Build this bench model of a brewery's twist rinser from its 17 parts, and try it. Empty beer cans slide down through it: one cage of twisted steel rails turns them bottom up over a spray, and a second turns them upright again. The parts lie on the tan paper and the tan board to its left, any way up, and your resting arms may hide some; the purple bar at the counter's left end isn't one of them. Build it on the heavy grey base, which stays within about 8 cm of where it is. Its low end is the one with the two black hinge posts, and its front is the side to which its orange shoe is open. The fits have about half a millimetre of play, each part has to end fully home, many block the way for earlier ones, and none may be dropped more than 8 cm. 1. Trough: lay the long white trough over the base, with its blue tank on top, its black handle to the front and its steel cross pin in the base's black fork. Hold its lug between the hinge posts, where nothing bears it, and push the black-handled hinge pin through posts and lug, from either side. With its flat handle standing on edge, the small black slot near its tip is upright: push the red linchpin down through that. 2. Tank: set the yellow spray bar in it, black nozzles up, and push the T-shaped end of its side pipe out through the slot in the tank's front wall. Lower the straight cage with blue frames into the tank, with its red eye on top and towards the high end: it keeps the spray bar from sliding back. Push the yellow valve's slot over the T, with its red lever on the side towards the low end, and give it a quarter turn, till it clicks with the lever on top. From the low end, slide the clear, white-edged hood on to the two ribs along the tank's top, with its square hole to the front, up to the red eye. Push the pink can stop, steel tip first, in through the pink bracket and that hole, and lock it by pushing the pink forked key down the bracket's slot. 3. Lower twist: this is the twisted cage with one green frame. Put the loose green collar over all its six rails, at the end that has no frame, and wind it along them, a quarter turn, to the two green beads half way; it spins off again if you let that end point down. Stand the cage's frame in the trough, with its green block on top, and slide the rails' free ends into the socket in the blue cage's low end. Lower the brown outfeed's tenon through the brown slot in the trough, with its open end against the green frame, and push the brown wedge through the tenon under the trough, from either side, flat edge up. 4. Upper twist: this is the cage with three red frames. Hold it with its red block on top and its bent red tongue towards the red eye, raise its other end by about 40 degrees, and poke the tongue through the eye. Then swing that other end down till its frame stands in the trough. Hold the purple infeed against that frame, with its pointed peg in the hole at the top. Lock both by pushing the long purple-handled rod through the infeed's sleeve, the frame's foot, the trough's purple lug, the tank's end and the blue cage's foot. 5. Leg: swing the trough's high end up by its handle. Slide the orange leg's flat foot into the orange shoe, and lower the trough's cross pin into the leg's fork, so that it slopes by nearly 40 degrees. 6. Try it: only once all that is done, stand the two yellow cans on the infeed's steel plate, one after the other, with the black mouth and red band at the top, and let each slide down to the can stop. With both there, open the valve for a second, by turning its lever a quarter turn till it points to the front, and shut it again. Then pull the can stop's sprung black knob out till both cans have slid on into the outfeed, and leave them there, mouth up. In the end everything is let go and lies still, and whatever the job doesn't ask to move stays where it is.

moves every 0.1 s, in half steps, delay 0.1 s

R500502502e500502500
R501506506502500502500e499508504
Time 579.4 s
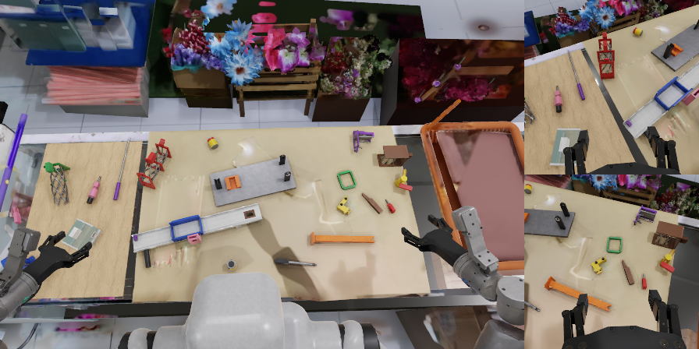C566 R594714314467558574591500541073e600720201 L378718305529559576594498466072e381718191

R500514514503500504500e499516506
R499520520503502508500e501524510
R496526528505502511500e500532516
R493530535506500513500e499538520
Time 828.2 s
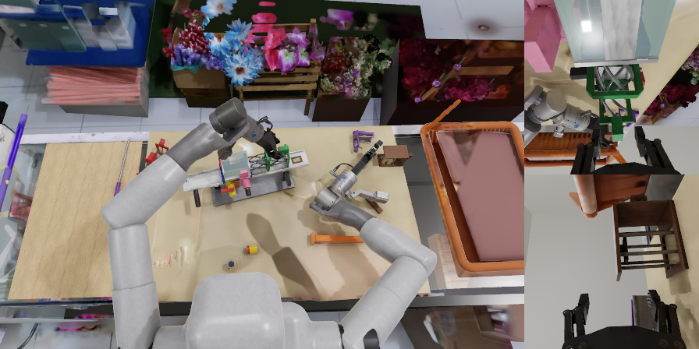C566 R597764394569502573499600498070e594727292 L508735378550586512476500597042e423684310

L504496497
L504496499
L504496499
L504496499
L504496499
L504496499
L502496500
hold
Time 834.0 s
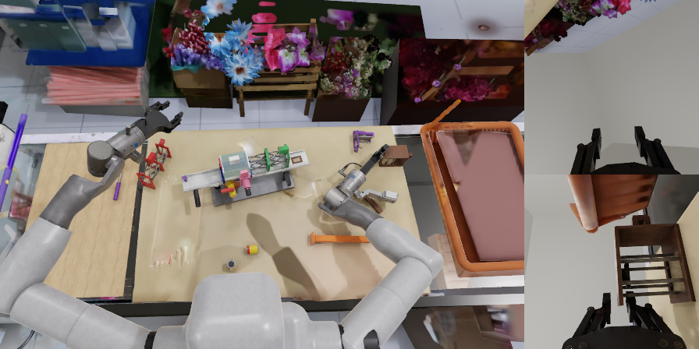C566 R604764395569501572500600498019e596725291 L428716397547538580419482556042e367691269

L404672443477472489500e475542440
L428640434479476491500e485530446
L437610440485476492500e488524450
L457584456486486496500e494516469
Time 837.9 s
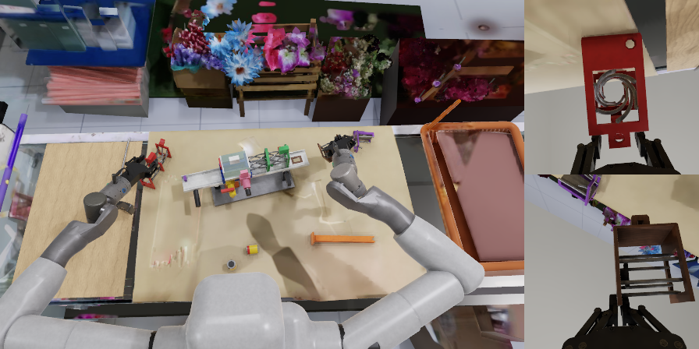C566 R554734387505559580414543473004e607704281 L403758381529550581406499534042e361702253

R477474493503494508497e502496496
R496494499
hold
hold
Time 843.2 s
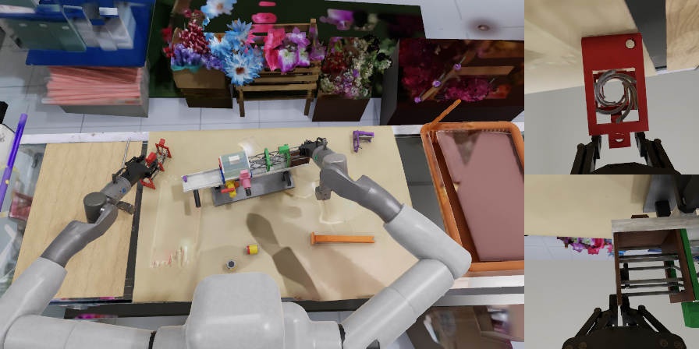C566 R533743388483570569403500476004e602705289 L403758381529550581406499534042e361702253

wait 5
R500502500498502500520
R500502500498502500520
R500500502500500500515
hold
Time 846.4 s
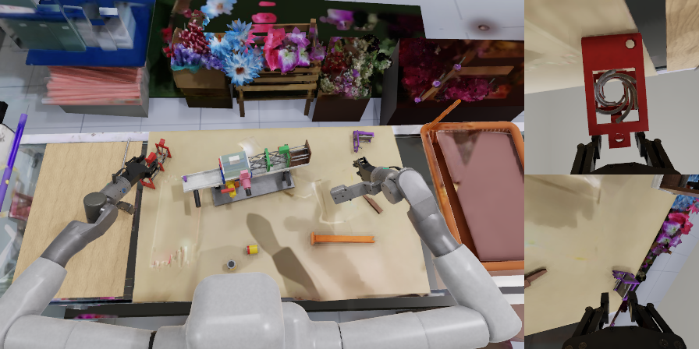C566 R572747365485582555460444573023e616698257 L403758381529550581406499534042e361702253

R517524458483530526500e504512466
R507512475490518515500e503506480
R503506490497506506500e501502492
hold
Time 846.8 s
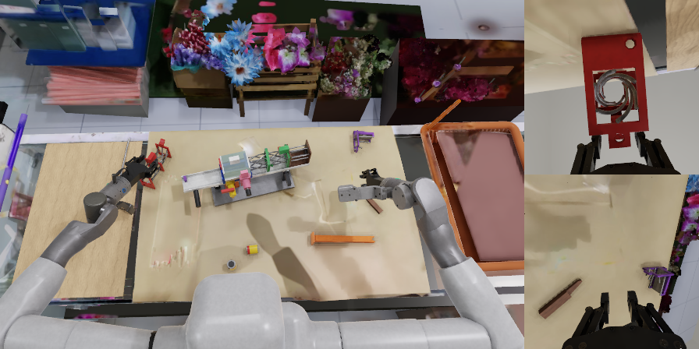C566 R575751358481585550483447583023e617701251 L403758381529550581406499534042e361702253

hold
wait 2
R504502499497508506500e500502498
R521516493492526519500e502506484
R546534486485552536500e502516468
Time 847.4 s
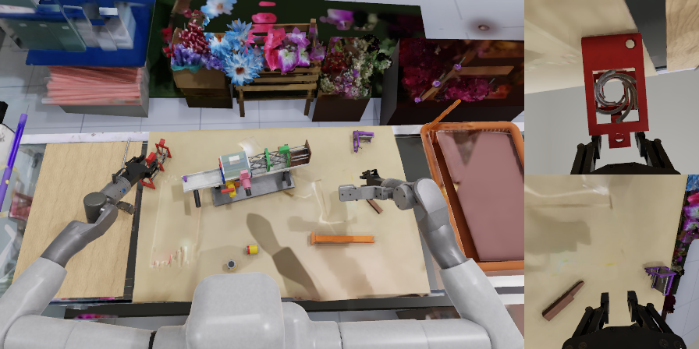C566 R576752357480585549490448585023e617701249 L403758381529550581406499534042e361702253

R566554472478572548500e502524454
R575566461473580553500e499530447
R573574451469580553500e496534449
R562578441468574546500e494532455
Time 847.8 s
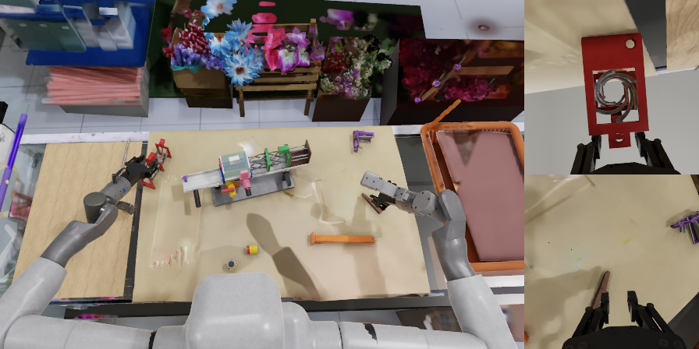C566 R588763351474585547550471581023e617706241 L403758381529550581406499534042e361702253

R541566445471558535500e495528463
R523544463479534522500e497518479
R508516487493512509500e499508494
R504502499
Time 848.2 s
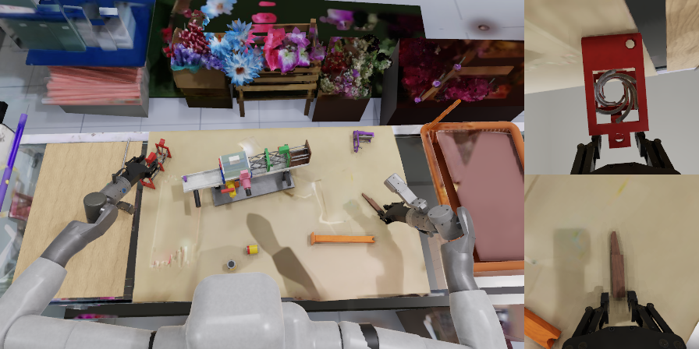C566 R595775342470586541579498561023e616711235 L403758381529550581406499534042e361702253

hold
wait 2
R500504502
R499508504
R500508502
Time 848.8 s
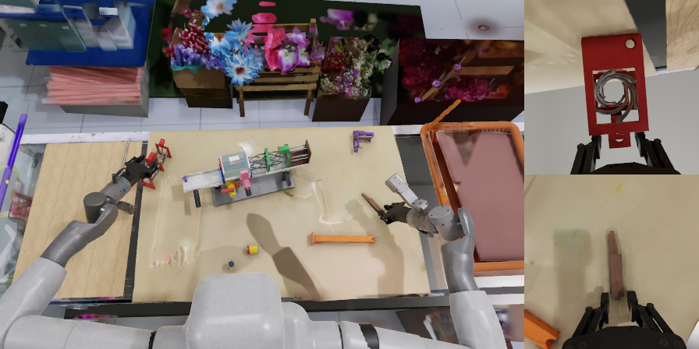C566 R595775342470586542580498560023e616711235 L403758381529550581406499534042e361702253

R498506502
R498506502
R498506502
R498506504
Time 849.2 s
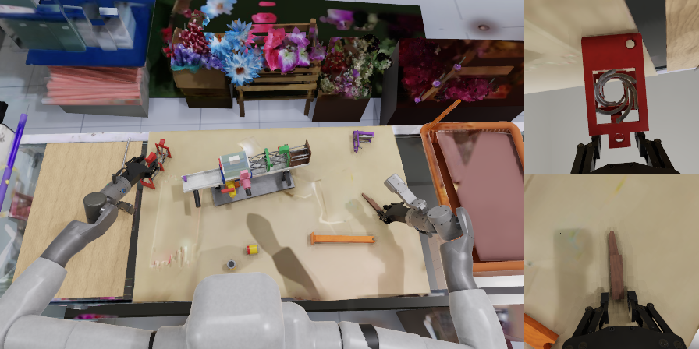C566 R595776342470586542580498560023e616710235 L403758381529550581406499534042e361702253

R498506504
R498506504
R498506504
R498506504
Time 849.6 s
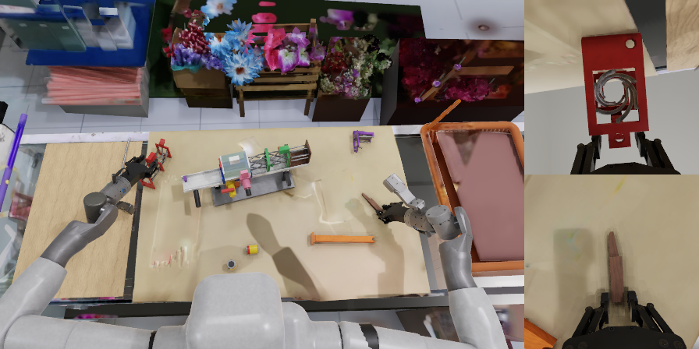C566 R595778343470586542580498560023e616710236 L403758381529550581406499534042e361702253

R498504502
R498504502
R496506503
R496506503e503486508
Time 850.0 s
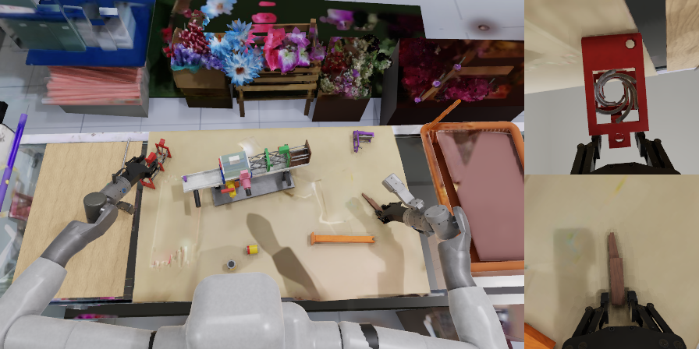C566 R594779343470586542580498560023e616710237 L403758381529550581406499534042e361702253

R498504502e501486506
R502504498
hold
hold
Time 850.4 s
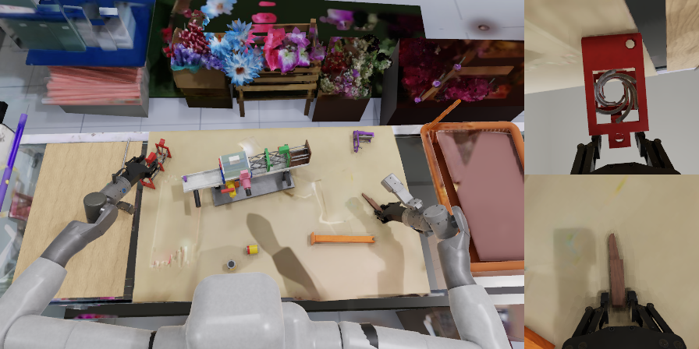C566 R594779344470586542580498560023e616708237 L403758381529550581406499534042e361702253

hold
hold
R498500500500500500477
R498500500500500500478
R500500500500500500486
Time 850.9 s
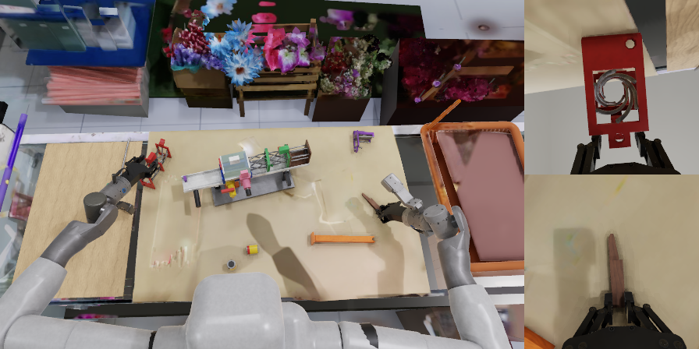C566 R594779344470586542580498560015e616708237 L403758381529550581406499534042e361702253

R500500500500500500486
R500500500500500500486
R500476500
R500450500
R499462504
R499486504
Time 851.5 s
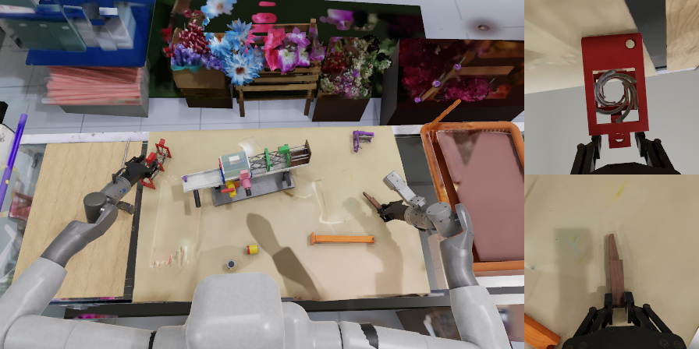C566 R594774344470586541580499560015e616708237 L403758381529550581406499534042e361702253

hold
hold
R496500498498500500490e500498502
R488502497495500505490e501494506
R474504495492500513490e502488512
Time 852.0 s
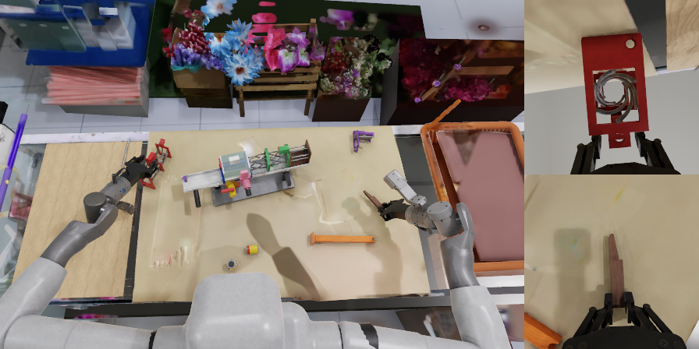C566 R594773344470586541580499560015e616708237 L403758381529550581406499534042e361702253

R465506491488502519490e502484518
R455508488483502522490e503480525
R443508489480500528490e502480533
R433508489480502534490e501482538
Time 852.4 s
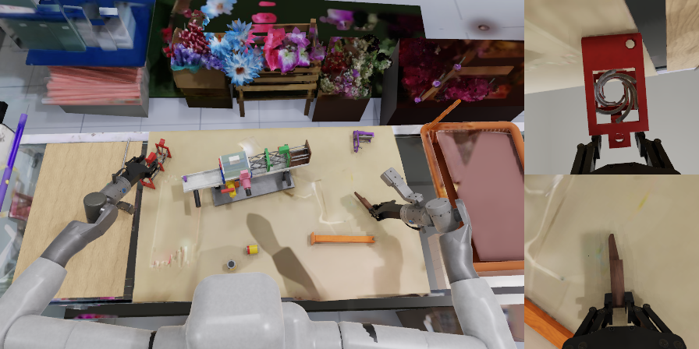C566 R584773342456584533579518559015e617705241 L403758381529550581406499534042e361702253

R424504492477504537490e501484542
R418502496475504539490e498488548
R411498499472504543490e497496554
R409494503472508547490e495504554
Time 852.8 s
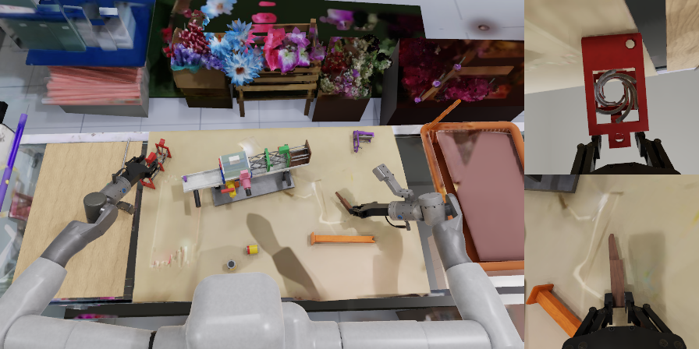C566 R567772341433571522570550551015e617702250 L403758381529550581406499534042e361702253

R410492507472510549490e491514551
R414492509472510549490e490522549
R420492514472512549490e488530547
R429492519472514549490e487534543
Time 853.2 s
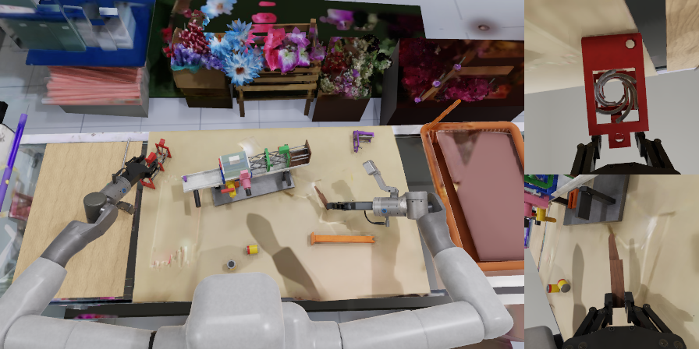C566 R548768344412545517548581534015e615705261 L403758381529550581406499534042e361702253

R441492521472516547490e487538537
R453494524474516543490e486538528
R465498524477514537490e487538525
R475500521480514534490e488536519
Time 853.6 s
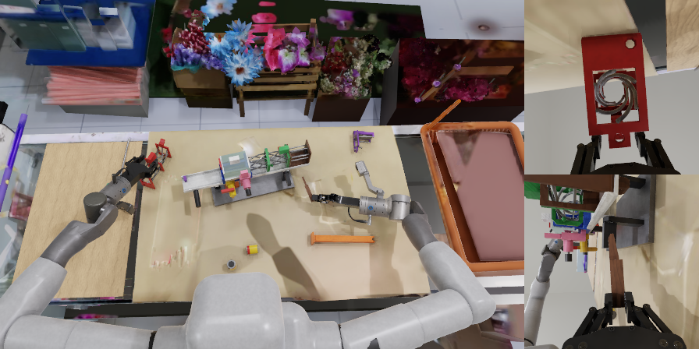C566 R536764350404517522520597513015e613712268 L403758381529550581406499534042e361702253

R483502520484512528490e491530511
R490504515490510519490e493524507
R495504507493506511490e496514503
R500504502e498506502
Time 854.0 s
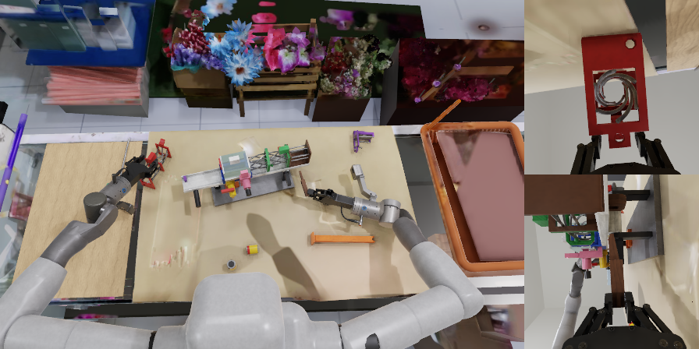C566 R533764354404502529503600502015e611717270 L403758381529550581406499534042e361702253

hold
hold
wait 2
R497500508
R494500513
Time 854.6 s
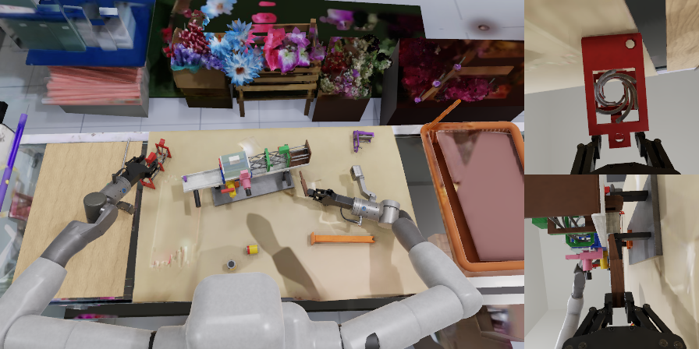C566 R533764354404501529502600501015e610718271 L403758381529550581406499534042e361702253

R495498511
R497498512
R496498514
R496498516
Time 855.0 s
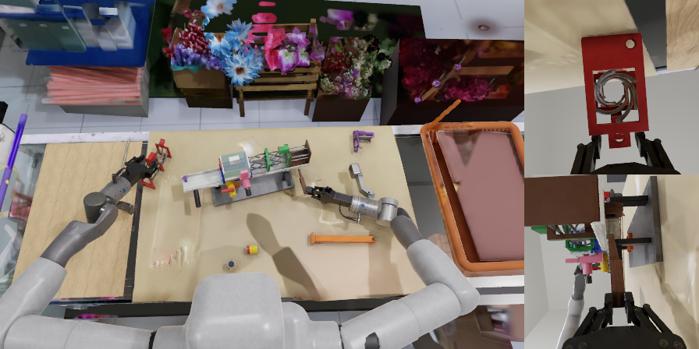C566 R532764356404501529501600501015e609719272 L403758381529550581406499534042e361702253

R498498514
R498498512
R499498510
R497498510
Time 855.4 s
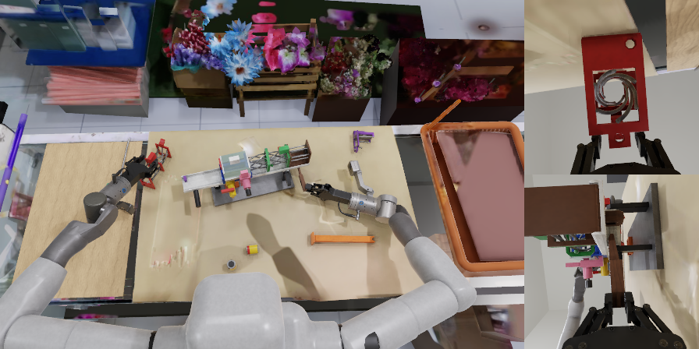C566 R532764359404501529501600501015e608720274 L403758381529550581406499534042e361702253

R497500510
R499498508
R499498508
R499498508
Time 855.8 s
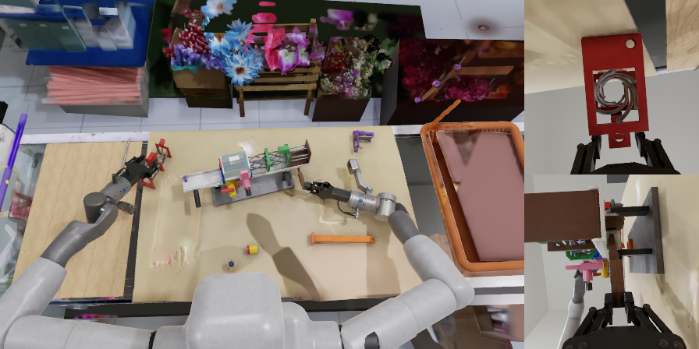C566 R531764360404501529501600501015e608720275 L403758381529550581406499534042e361702253

R497498508
R499498508
R499498506
R499500506
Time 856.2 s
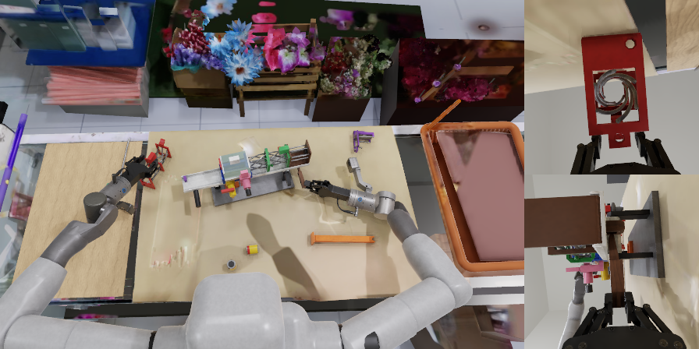C566 R531764361404501529501600501015e607721276 L403758381529550581406499534042e361702253

R497500506
R497498506
R499498506
R499498508
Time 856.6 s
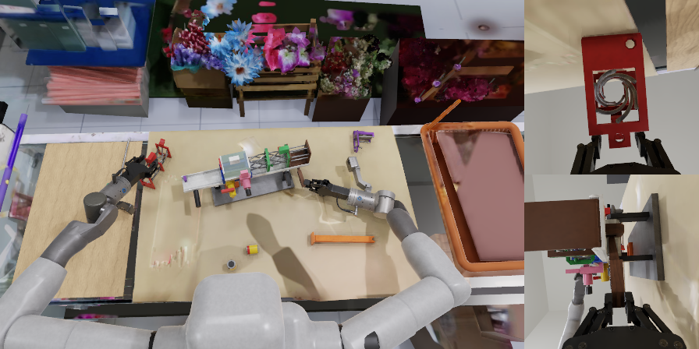C566 R531764362404501529501600501015e607721277 L403758381529550581406499534042e361702253

R499498506
R499498504
hold
hold
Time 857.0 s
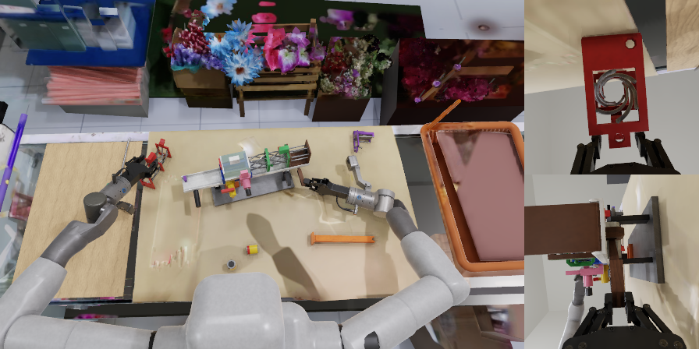C566 R531764363404501529501600501015e606721277 L403758381529550581406499534042e361702253

hold
R497498506
R497498510
R497498512
R497498512
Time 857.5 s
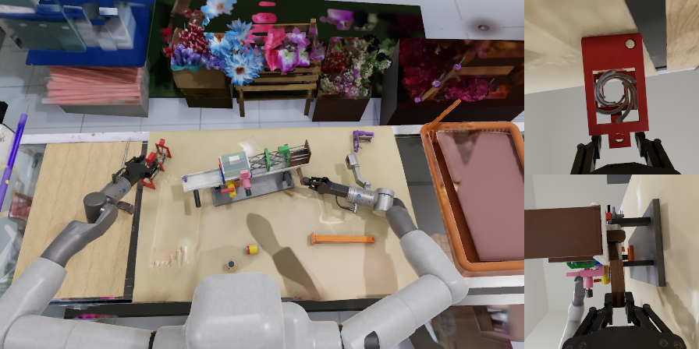C566 R530764364404501529501600501015e606722278 L403758381529550581406499534042e361702253

R499500508
R499500506
R499500508
R497498508
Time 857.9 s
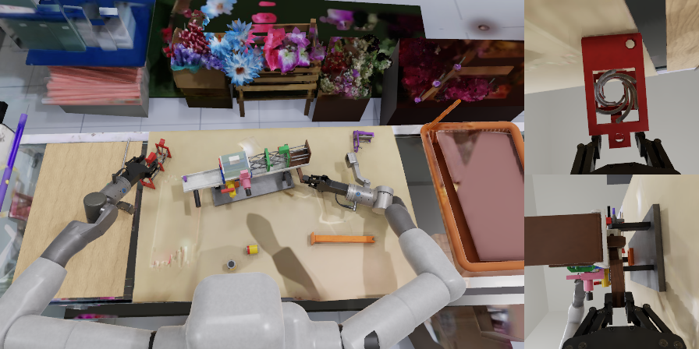C566 R530764366404501529501600501015e605722279 L403758381529550581406499534042e361702253

R497498508
R499498508
R499498508
R499500506
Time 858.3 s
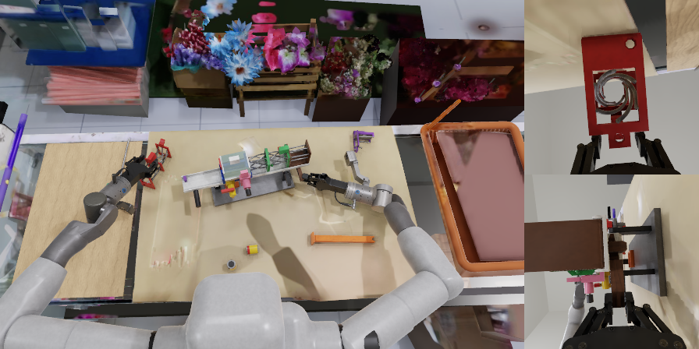C566 R530764367404501529501600501015e604722281 L403758381529550581406499534042e361702253

R497500506
R497500506
R499498506
R499500504
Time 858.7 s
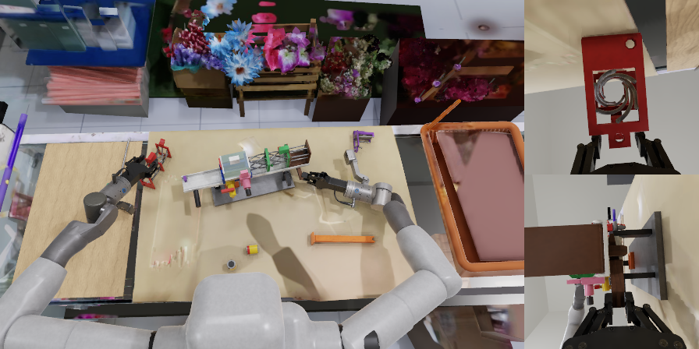C566 R529764369404501529501600501015e604723281 L403758381529550581406499534042e361702253

R499500506
R497500506
R497500506
R499500506
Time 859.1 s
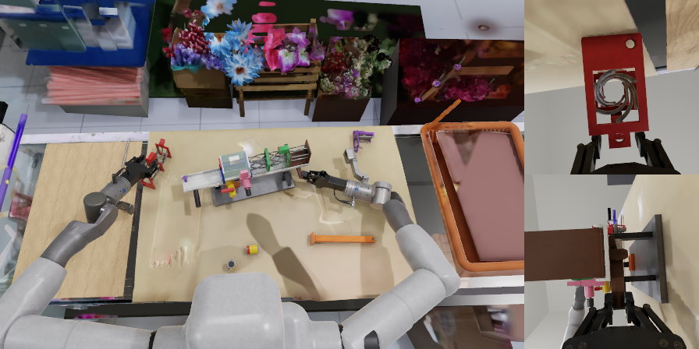C566 R529764369404501529501600501015e603723282 L403758381529550581406499534042e361702253

R499500504
hold
hold
hold
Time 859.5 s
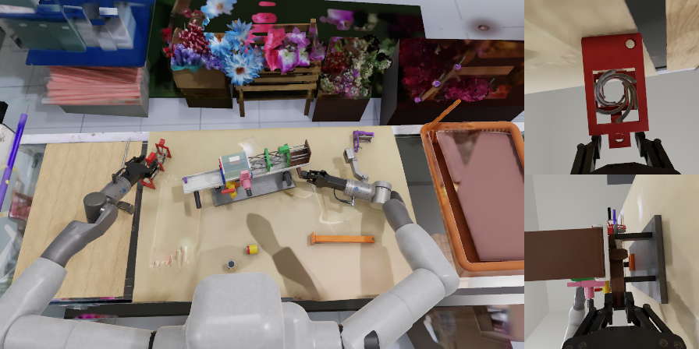C566 R529764370404501529501600501015e603723282 L403758381529550581406499534042e361702253

hold
R500500502500502500530
R500500502500502500530
R500500500500500500524
R500500500500500498506
hold
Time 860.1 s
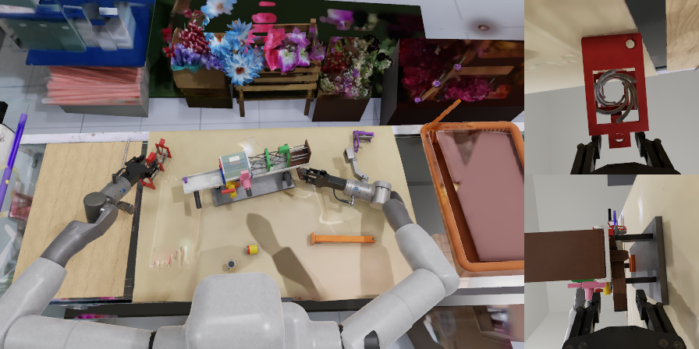C566 R529764370404501529501600501043e603723282 L403758381529550581406499534042e361702253

hold
hold
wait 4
R510502497e500502498
R532502490e505504491
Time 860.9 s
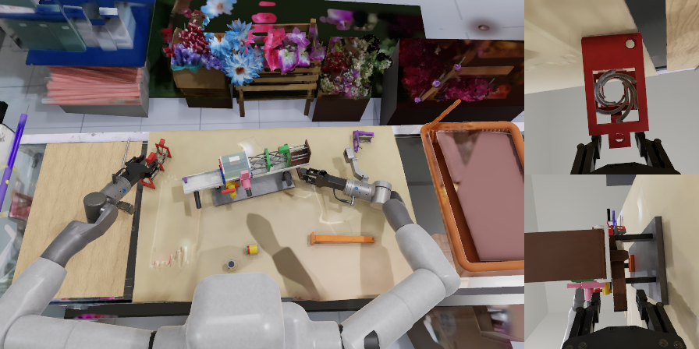C566 R529763370404501529502600501043e603723282 L403758381529550581406499534042e361702253

R540504487498500502500e506504487
R523504493e503504494
R506504499
hold
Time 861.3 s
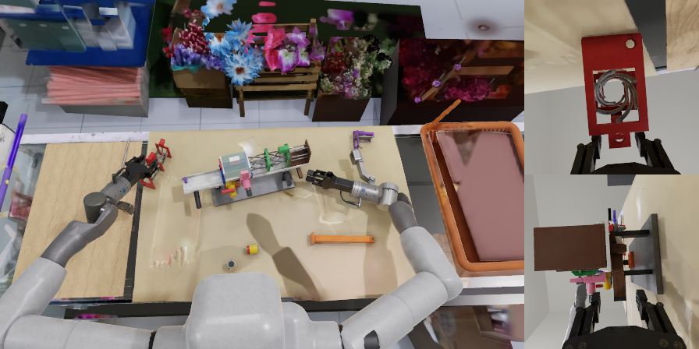C566 R534763368404501529501600501043e604723280 L403758381529550581406499534042e361702253

hold
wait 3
L501504504
L501506506
L499506504500500498500
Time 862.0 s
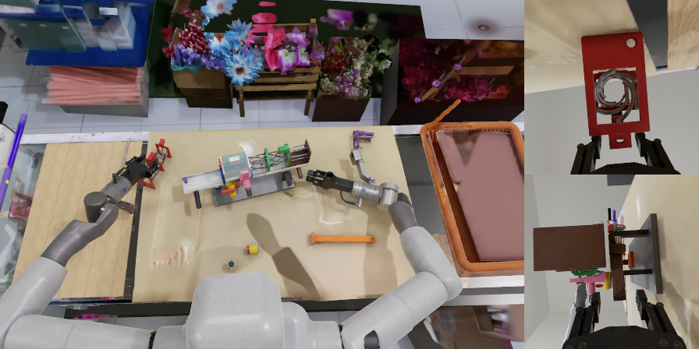C566 R534764368404501529501600500043e604723280 L403758382529550581406499534042e361702253

L499506504
L501506504
L501506504
L501506504
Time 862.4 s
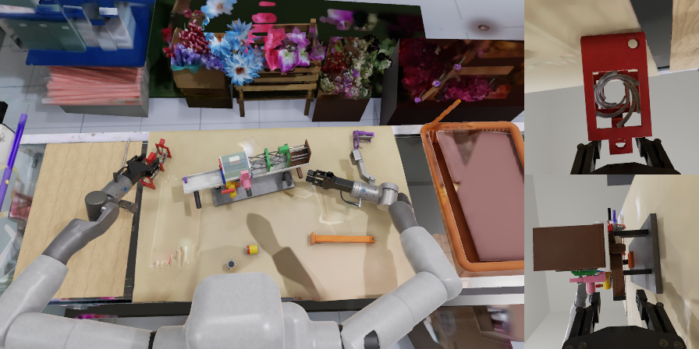C566 R534764368404501529501600500043e604723280 L404759383529550582406500534042e361702255

L501508504
L499506506
L499506506
L501506504
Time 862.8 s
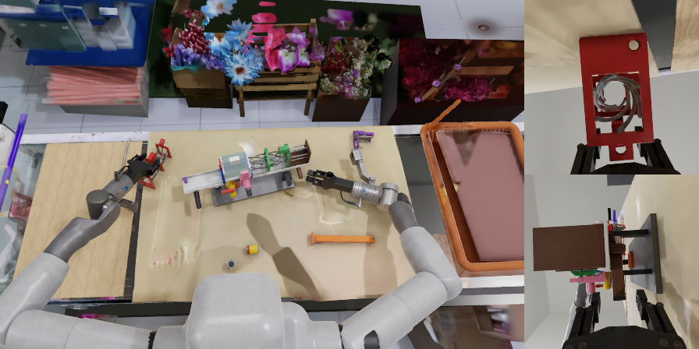C566 R534764368404501529501600500043e604723280 L404760384529550582406500534042e361702256

L501506504
L499506504
L499506504
L499508504
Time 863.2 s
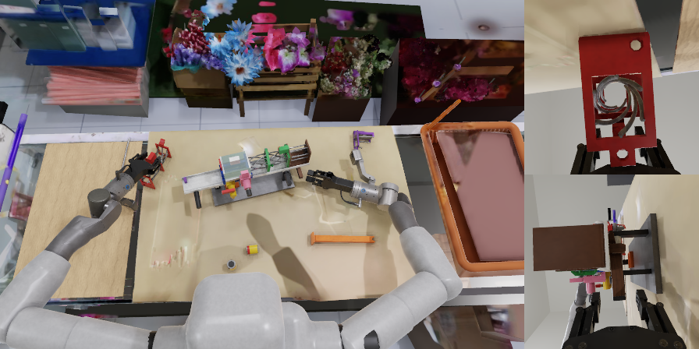C566 R534764368404501529501600500043e604723280 L404760385530550582406500534042e362702258

L499506504
L498504502
hold
hold
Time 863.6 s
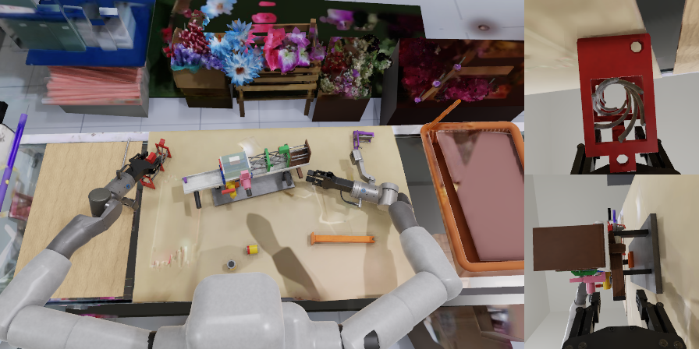C566 R534764368404501529501600500043e604723280 L405761386529550582406500534042e362702258

hold
L498502500500500500460
L500502500500500500460
L500502500500500500472
L500502498500500500487
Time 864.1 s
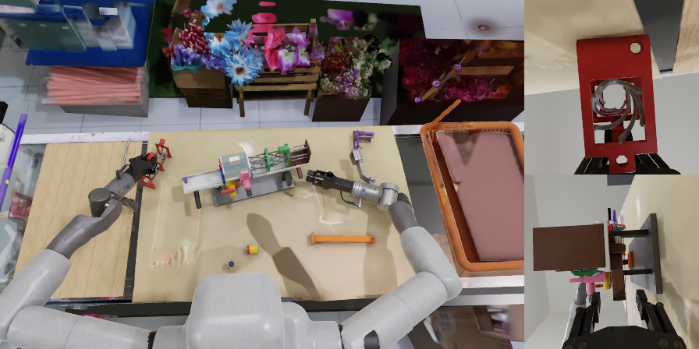C566 R534764368404501529501600500043e604723280 L404761386529550582406500534014e362702258

L500502498500500500487
L500502500500500500487
L500468500
L500434498
L499406504
L501402506
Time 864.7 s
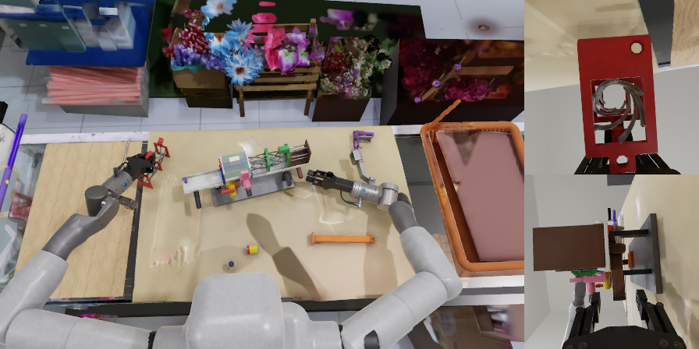C566 R534764368404501529501600500043e604723280 L404755385529551581406500534014e361701256

L501404504
L501404504
L501436504
L501470504
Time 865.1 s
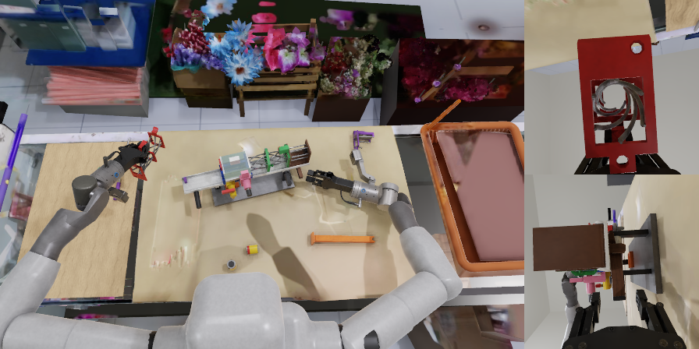C566 R534764368404501529501600500043e604723280 L404739385529551581406500534014e361700254

L500494500
L500494500
L500494500
L500494500
L500494502
L500494502
L500494502
L500494502
L500496502
L502498500
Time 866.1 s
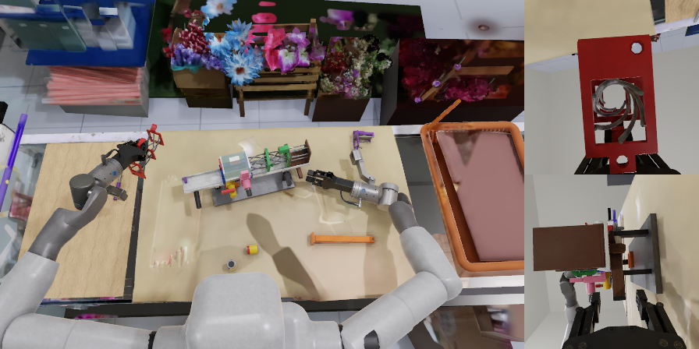C566 R534764368404501529501600500043e604723280 L404737386529550582406500534014e361699254

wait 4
L508496501500504502490e501498504
L530494502499514506490e504490515
L556490501499528508490e508480529
L573492495497538512490e513470538
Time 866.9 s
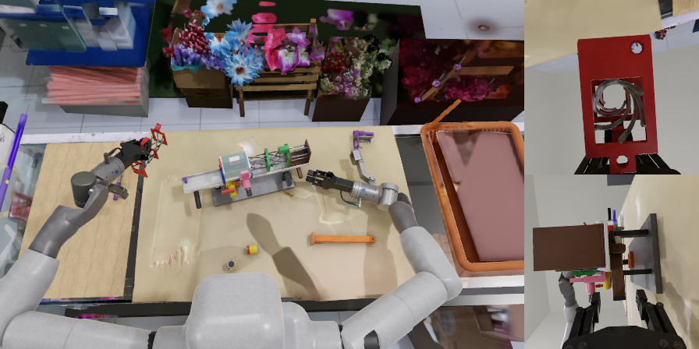C566 R534764368404501529501600500043e604723280 L409735386535551579409498541014e362698256

L574494489492542517490e517462542
L567496482489542521490e520456545
L553496477489538521490e523454539
L536500474487532521490e522458531
